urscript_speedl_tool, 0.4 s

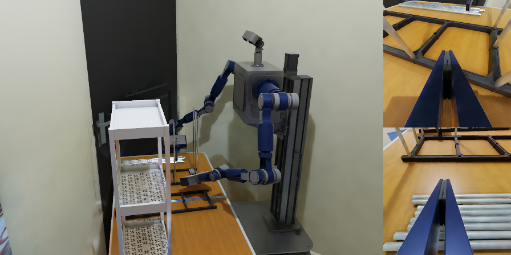R -96 924 1962, 13 49 -86, -99 0 -15, 0. L -29 924 1681, -44 48 76, 87 1 49, 0. Camera 953, 0 34 94, 100 0 0

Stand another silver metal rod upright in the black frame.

speedl(in_tool([-0.009, -0.001, 0.009, 0.00, 0.00, 0.00]), a=5) # right
rq_move(255) # right
speedl(in_tool([0.000, 0.000, 0.000, 0.00, 0.00, 0.00]), a=5) # left
rq_move(255) # left
